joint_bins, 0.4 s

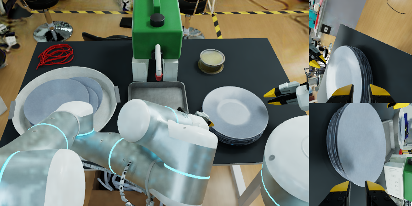R joints -106 92 -49 107 -12 46 -117, 680 -417 97, 26 69 -68, 27 63 73, 25. L joints -4 38 96 133 -19 177 118, 546 -166 103, 31 -66 -68, -42 55 -72, 24. Camera 57 38 845, 63 -2 -78, -2 -100 1

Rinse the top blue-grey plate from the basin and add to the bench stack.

139 135 131 129 134 121 121 44 164 144 120 133 176 100 127 44
